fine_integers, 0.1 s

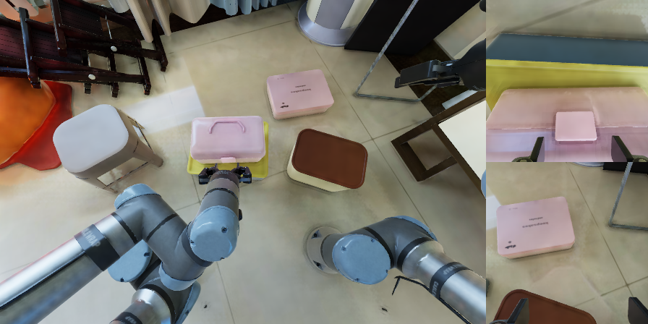R 374 -363 434, 49 -1 -87, 1 -100 1, 88. L 250 59 203, 62 2 -78, -3 100 1, 63. Camera 79 7 766, 31 1 -95, 1 -100 0
37401,-36253,43367,30319,146,7884,8758,24998,5881,20337,-377,24729,209,6346

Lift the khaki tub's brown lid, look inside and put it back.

37401,-36253,43366,30319,146,7883,8760,26060,3852,21363,1744,25214,809,6262
